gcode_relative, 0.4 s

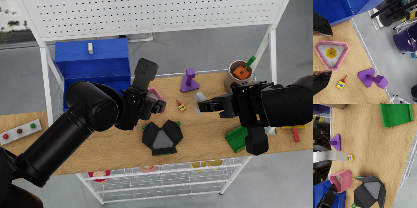R 541 -128 244, 44 31 -84, -30 93 19, 19. L 604 29 188, 52 -26 -81, -49 -87 -3, 63. Camera 146 60 1100, 43 -5 -90, -11 -99 0

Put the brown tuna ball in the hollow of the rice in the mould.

T1 G91 G1 X-3.3 Y0.9 Z4.9 A1.3 B10.0 C-13.2 S7.2
T2 G91 G1 X-14.3 Y48.2 Z11.2 A0.0 B-0.4 C3.7 S29.7
